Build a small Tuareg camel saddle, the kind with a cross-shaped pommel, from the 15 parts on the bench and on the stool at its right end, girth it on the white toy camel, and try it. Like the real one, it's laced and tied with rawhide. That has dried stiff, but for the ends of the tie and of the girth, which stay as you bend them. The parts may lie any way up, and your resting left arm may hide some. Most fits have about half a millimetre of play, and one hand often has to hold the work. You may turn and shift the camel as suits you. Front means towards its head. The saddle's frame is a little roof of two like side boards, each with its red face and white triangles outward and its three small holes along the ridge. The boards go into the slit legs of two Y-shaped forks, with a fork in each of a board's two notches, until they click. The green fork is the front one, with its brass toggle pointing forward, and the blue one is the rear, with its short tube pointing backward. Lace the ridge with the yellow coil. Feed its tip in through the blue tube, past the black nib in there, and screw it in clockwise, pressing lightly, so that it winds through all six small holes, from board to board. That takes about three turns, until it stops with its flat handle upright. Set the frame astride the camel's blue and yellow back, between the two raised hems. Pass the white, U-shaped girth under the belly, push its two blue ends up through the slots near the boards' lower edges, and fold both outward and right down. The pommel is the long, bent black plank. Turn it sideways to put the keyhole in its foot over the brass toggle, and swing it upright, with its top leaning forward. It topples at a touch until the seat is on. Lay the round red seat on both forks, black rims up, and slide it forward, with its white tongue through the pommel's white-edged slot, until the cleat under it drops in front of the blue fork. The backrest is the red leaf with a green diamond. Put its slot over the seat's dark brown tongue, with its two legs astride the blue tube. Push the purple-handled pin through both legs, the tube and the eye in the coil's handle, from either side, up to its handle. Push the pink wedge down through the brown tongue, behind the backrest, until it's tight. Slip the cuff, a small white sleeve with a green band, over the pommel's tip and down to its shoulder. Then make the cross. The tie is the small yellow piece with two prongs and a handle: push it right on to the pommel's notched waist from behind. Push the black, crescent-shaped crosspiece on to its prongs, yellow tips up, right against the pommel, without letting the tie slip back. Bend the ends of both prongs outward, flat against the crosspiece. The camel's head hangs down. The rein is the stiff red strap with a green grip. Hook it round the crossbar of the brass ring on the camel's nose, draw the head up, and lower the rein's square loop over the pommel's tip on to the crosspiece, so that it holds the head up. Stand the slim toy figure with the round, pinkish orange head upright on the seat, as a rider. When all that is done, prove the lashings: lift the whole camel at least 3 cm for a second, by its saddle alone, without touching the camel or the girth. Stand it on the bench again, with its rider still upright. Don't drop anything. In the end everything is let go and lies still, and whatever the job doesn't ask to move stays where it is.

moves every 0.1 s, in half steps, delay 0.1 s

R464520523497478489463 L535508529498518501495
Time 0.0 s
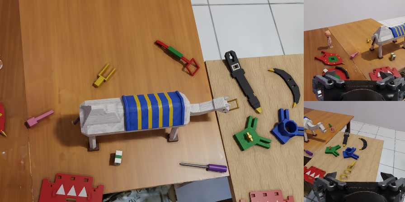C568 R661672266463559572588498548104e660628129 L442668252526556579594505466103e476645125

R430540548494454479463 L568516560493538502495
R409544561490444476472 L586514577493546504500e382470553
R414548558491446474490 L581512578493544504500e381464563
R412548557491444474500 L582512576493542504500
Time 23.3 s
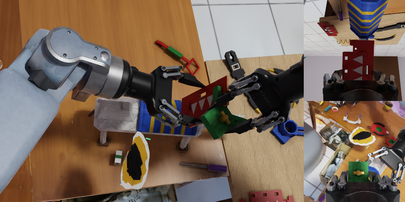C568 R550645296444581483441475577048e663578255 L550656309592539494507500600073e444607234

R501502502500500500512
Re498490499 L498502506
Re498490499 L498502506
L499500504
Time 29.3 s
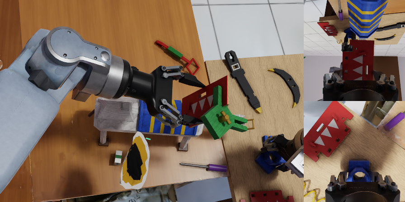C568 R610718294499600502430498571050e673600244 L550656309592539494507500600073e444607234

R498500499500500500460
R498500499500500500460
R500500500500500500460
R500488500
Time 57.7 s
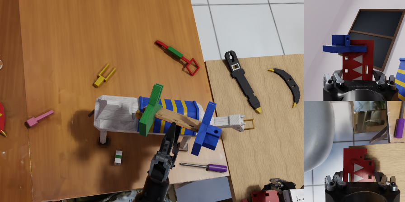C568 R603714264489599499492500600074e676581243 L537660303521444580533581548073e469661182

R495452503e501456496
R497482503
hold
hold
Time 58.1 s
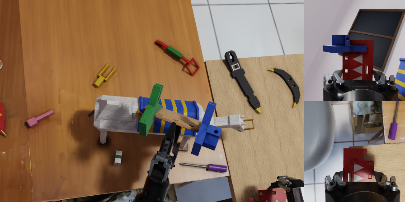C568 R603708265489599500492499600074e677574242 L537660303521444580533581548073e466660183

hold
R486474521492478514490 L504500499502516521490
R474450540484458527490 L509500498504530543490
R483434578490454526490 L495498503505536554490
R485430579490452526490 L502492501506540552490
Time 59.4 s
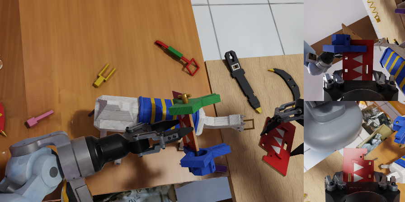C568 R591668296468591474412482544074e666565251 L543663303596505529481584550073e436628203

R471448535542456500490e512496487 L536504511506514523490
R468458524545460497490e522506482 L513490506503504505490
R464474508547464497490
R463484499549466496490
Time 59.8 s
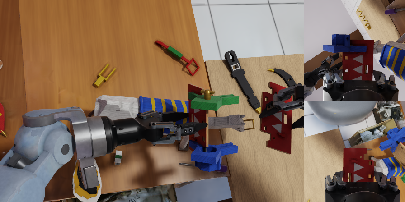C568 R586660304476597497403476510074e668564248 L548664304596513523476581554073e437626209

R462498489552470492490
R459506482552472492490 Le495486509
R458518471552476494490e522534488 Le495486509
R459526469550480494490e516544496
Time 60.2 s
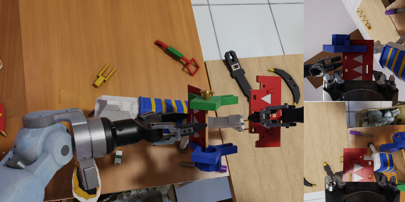C568 R580661305480592532403484484074e672566245 L548664304596514523476581554073e437625210

R470520466526488497490
R484508477504494501490
hold
R501498504
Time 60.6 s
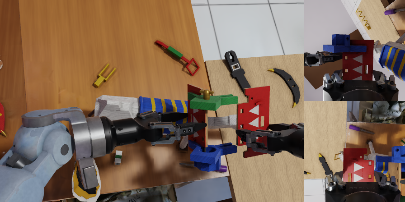C568 R576663301479589541404488477074e674570245 L548664304596514523476581554073e437625210

R501498504
R501498504
hold
hold
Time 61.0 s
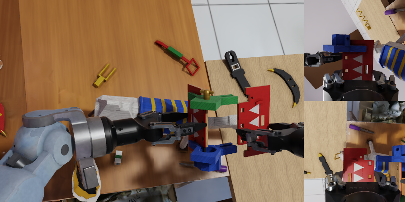C568 R577663301479589541404488477074e674570245 L548664304596514523476581554073e437625210

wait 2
R496498501502500499490
R491496502504500499490
R490498499
R495500496
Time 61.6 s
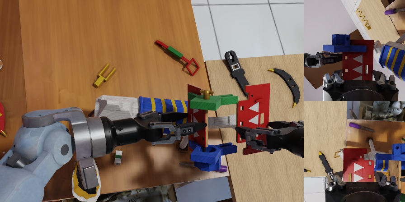C568 R576663302479588543403488477074e673570245 L548664304596514523476581554073e437625210

hold
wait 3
R492498498
R490498497
R487498496
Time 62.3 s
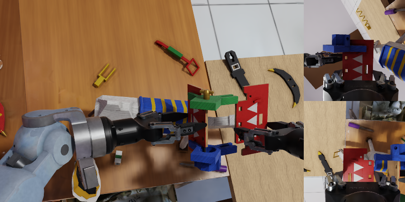C568 R575663302479588543403488477074e673570246 L548664304596514523476581554073e437625210

R492500498
R492500498
R492500498
R488498497499502502490
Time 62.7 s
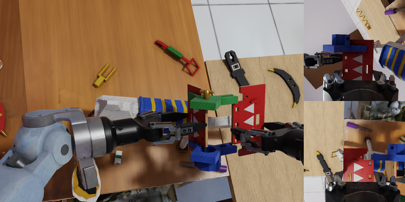C568 R573662301479588543404488476074e671570247 L548664304596514523476581554073e437625210

R492500498
R492500498
R491500495
R488498497
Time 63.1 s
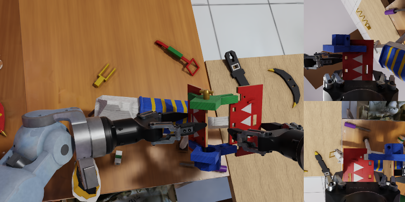C568 R571662301479588543403488477074e670570248 L548664304596514523476581554073e437625210

R492500498
R492500498
R490500497
R488498497
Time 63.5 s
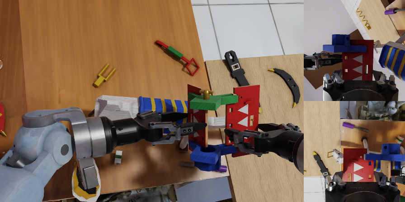C568 R570662300479588543403488477074e669570249 L548664304596514523476581554073e437625210

R494498498
R494500498
R490500497
R488498499
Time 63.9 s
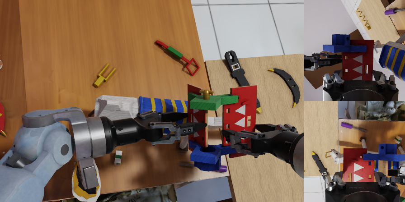C568 R568662300479588543403488477074e668569250 L548664304596514523476581554073e437625210

R494498500e499510504
Re502510501
R498500501
R500500500
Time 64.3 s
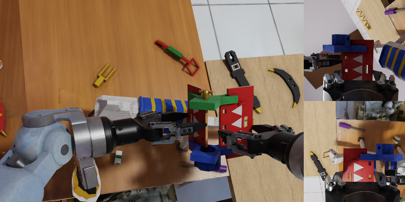C568 R566661299478588543403487477074e667570251 L548664304596513523476581554073e437625210

R499502498
R495502496
R490500497
R488498499
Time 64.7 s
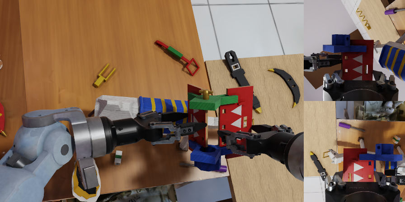C568 R566661299479588543403488477074e666571252 L548664304596513523476581554073e437625210

R492498498
hold
hold
hold
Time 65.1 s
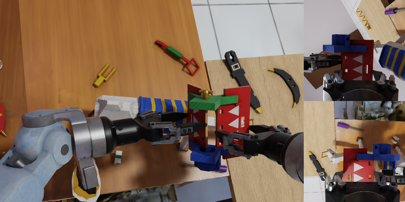C568 R565661299479588543403488477074e665570253 L548664304596513523476581554073e437625210

R492500500499498502490
R484498497
R480498496501498502490
R480496496
R480496496499496502490
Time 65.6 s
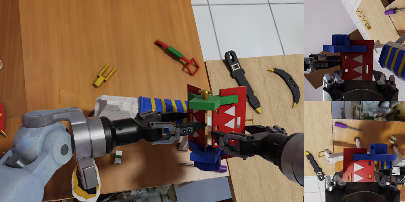C568 R562661299478587543404487477074e664570254 L548664304596514523476581554073e436624210

R474494495499494504490
R473494494
R473494494
R471492492 L505498497
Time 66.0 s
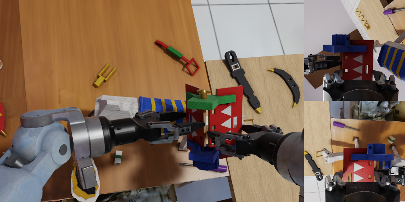C568 R560661299477588543404487476074e663571255 L547664304596514524475581554073e436624210

R471492492501496504490 L507498498
R471492492500494506490e494510507 L507498498
R467490490500494506490e494510507 L509498497
R468490488500494506490 L509496497
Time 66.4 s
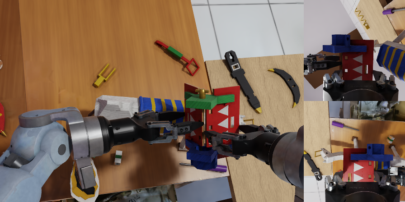C568 R559661299477588543404487476074e661571256 L546664305596514524475581553074e436624210

R470488489500494506490 L512496495
R470488489500494506490 L512496495
R470488489500494506490 L512496495
R470490489500494506490 L512496495
R470490487500494506490 L512496495
R472488488500494506490 L512496495
R472488488500494506490 L512496495
R472488488500494506490 L512496495
R480490490499496504490 L512496495
R488492490 L512496495
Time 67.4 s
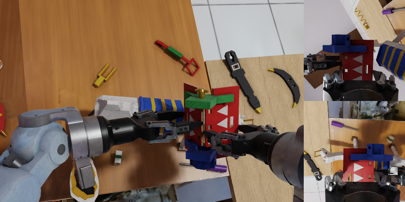C568 R559661299478588543404487477074e661572256 L546664305596514524475581553073e436624210

R492494491501498502490 L512496495
R492494493 L512498495
R493496494 L509498497
R497496495500498500490 L509498497
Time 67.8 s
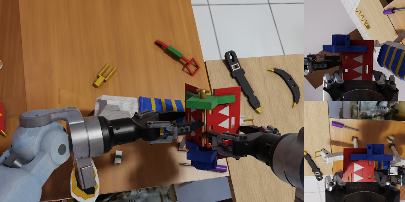C568 R560661299478587543404487477074e662572256 L547664304596514524475581554073e436624210

R501498496 L509500497
R505498497501500498490 L507500498
R505500497 L505500497
hold
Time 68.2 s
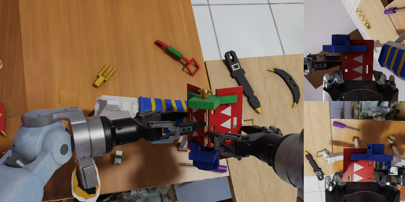C568 R561661298479587543403488477074e662572255 L548664304596513523476581554073e437625210

hold
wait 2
R500500500
R502500501
hold
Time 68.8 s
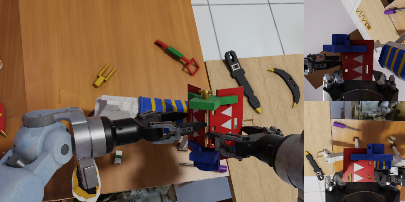C568 R561661298478587543403487477074e662571255 L548664304596514523476581554073e437625210

hold
hold
hold
L500500500500500500514
L500500500500500500512
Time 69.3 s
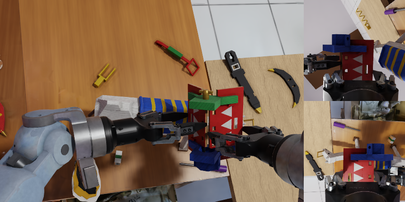C568 R561661298478587543404487477074e663571255 L548664304596514523476581554074e437625210

L500500500500500500510
hold
hold
hold
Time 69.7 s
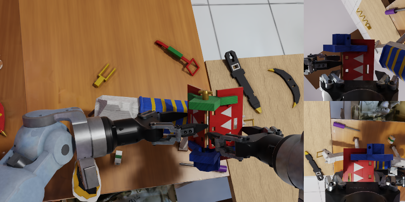C568 R561661298478587543404487477074e663571255 L548664304596513523476581554084e436624209

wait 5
L469496493
L439492486
L434470489486506490500
L452442494471512479500
L467408511462504472500
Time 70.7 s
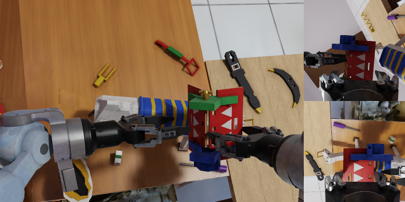C568 R561661298478587543404487477074e663571255 L538658300598508517485588545084e433620207

L478390517456496472500
L485384510454486478460e465438477
L485382508454480486460e453418463
L493398496452474498460
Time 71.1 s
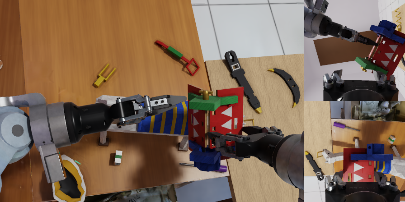C568 R561661298478587543404487477074e663571255 L533635305596498527499599511055e428611204

L505408491453472505472
L515432484453470509484
L520452483456468514493
L527480479454468516500
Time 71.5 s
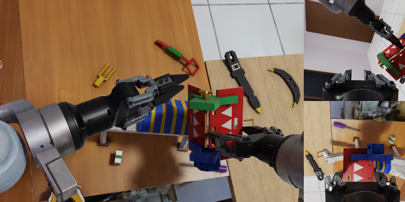C568 R561661298478587543404487477074e663571255 L532624306587514546495597478028e422598195

L531492480456468516500
L535508479456468514500
L539516480455468512500
L544534478453468509500
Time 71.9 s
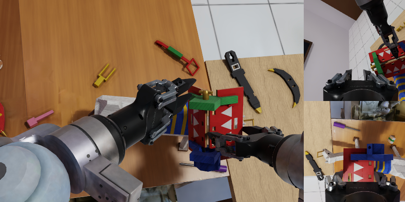C568 R561661298478587543404487477074e663571255 L537627303568546557497580440028e423595198

L545540482453468509500e533538593
L541542483458474507500e539536589
L537536486466478502500
L516520494483488501500
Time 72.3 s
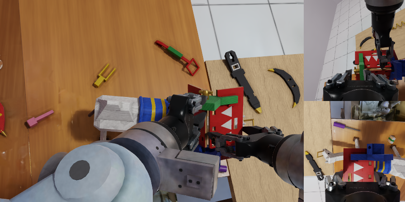C568 R561661298478587543404487477074e663571255 L546636299555565552509557418028e427597212

L494506507498496506500
L495502503
hold
hold
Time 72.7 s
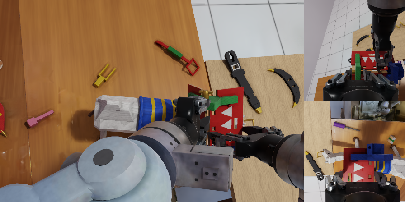C568 R561661298478587543404487477074e663571255 L545637300553567552509556418028e428592216

hold
L510512509
L516524515
L517530513
L511526512498498499500e509492519
L511520512e508484517
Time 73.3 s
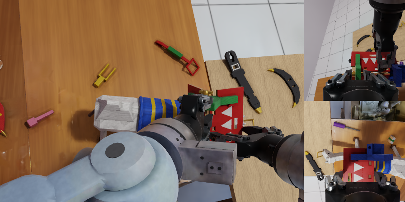C568 R561661298478587543404487477074e663571255 L548641303553567552510556418028e430593220

L509514511
L506508508
L505506506
L507508506
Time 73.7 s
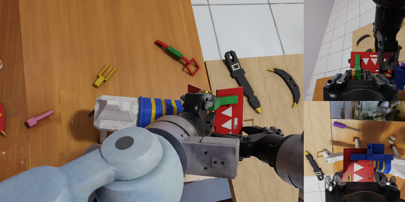C568 R561661298478587543404487477074e663571255 L550643304552567552510556418028e431591222

L507510506e505478512
L507510506e503474511
L502506509
L505506506
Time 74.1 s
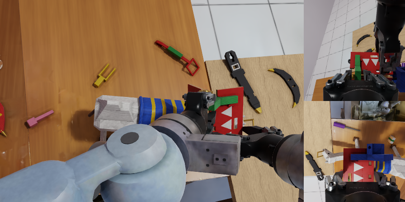C568 R561661298478587543404487477074e663571255 L551645305552567552510556418028e432589224

L501504502500500500472
L502502501498500499472e499488502
L500502500498500499482e500488500
L498500501500500500487
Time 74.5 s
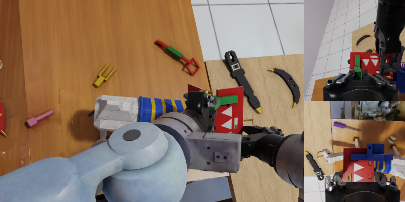C568 R561661298478587543404487477074e663571255 L551645306553567552510556418014e432588225

L498500501500500500487
L499500502500500500487
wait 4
R501500498500500500514
R501500498500500500514
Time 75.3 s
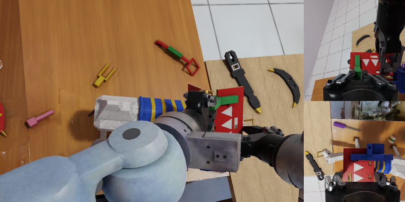C568 R561661298478587543404488477074e663571255 L551645306553567552510556417014e433587225

R501500498500500500512
hold
L502498499
hold
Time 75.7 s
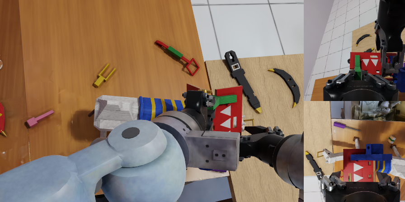C568 R561661298478587543404487477086e664571254 L551646306553568552510556417014e433587225

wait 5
R506472487
R514444473
R546460478495494503500
R579496486488488505500
R604534500484490506500e595546403
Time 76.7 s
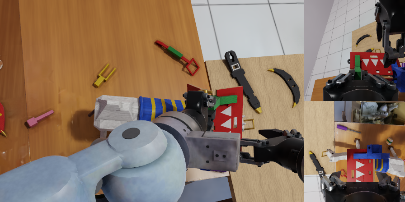C568 R570654294475589539405485474086e673571245 L551646306553568552510556417014e433587225

R603554505484492506500e579552411
R602570507482496505460
R599572510480498503460
R599578510481502501465
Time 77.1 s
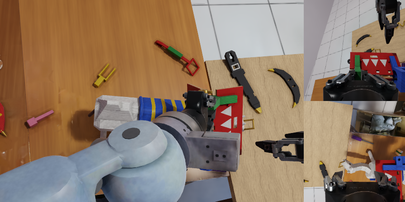C568 R590666295470592526407478470057e686578230 L551646306553568552510556417014e433587225

R599580512481506501484
R595586509479508500494
R595586511479508500500
R597586512481510501500
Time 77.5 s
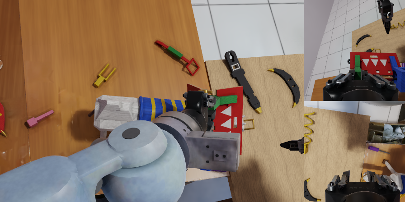C568 R607681297469594515407473476042e689580225 L551646306553568552510556417014e433587225

R598586514481514501500
R600584515479514500500
R603578520479514500500e465452556
R608572522479516500500
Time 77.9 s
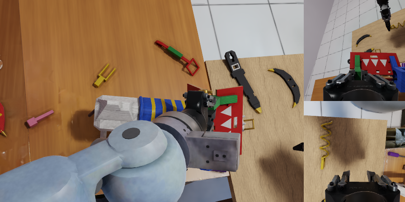C568 R624698299467594504406467488041e685577230 L551645306553568552510556417014e433587225

R610568522480516498500
R591552516484512499500
R573536513488510499500
R543518509494506498500
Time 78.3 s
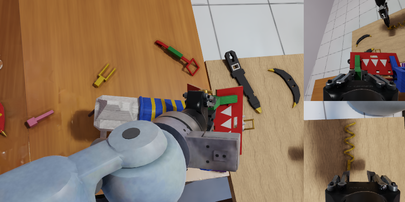C568 R640708301465593496406465500041e678572241 L551645306553568552510556417014e433587225

R520506504
hold
hold
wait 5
R494520500500498500480
